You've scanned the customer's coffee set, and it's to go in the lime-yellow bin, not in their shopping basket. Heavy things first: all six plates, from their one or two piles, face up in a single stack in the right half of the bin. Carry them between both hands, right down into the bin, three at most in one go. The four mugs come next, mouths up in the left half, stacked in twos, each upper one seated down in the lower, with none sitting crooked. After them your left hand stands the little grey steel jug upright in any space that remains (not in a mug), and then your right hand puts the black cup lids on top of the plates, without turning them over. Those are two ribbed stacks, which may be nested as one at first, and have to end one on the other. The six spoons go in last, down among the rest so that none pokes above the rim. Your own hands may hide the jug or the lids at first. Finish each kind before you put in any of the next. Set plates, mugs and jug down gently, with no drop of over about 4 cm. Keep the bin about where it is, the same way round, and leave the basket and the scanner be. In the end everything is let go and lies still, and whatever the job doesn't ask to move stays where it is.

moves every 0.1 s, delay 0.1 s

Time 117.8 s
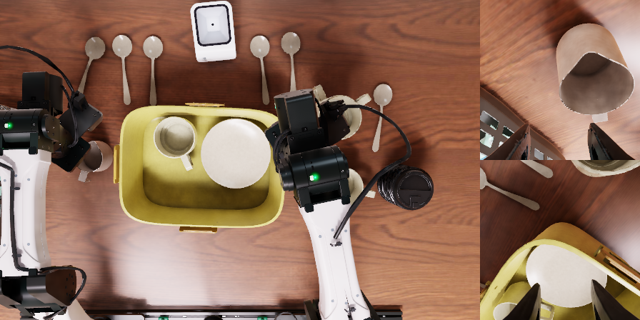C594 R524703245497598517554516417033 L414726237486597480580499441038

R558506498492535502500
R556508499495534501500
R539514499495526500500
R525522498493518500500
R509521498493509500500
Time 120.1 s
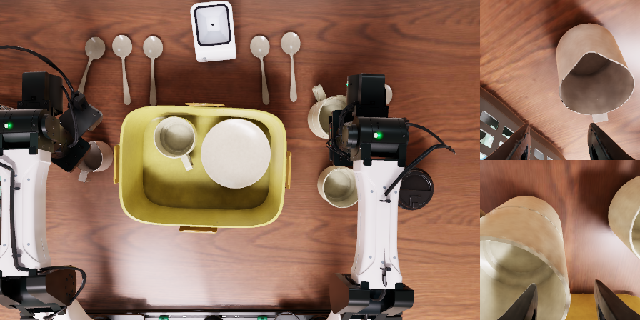C594 R552723245502600497502497400037 L414726237486597480580499441038

R500499498503500501500
R500489499504500501500
R500484501505500500500
R499484501505500501500
R500484501505500501500
R500484501505500501500
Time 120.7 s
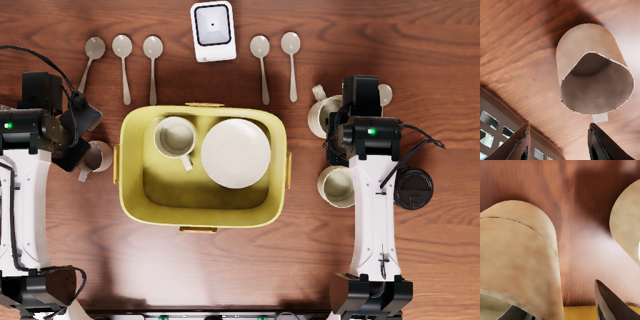C594 R552728244502600495502495400037 L414726237486597480580499441038

R500486501504500501500
R500492501
hold
hold
hold
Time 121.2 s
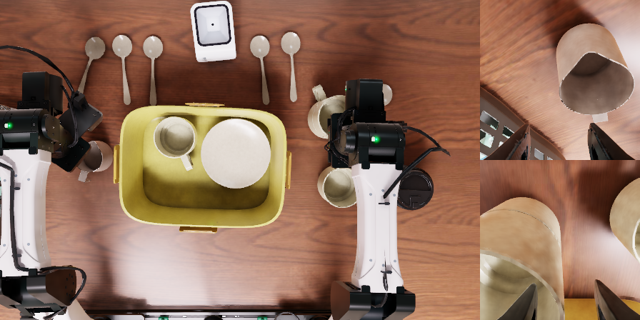C594 R552724244502600499502499400037 L414726237486597480580499441038

hold
hold
hold
hold
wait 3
R500502500500499499463
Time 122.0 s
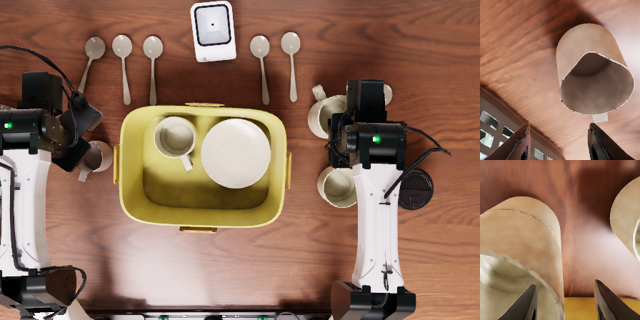C594 R552724244501600499502499400037 L414726237486597480580499441038

R500502500500500499463
R500502500500500499486
R500501499500500499494
R500501499499499499495
R500501499500499499495
